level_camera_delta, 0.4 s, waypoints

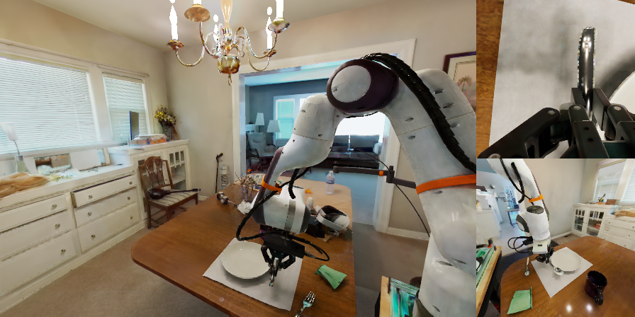R 131 577 631, -19 98 -5, -94 -17 31, 15. Camera 627, 0 21 98, 100 1 0

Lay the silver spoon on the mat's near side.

R505490494500500500485
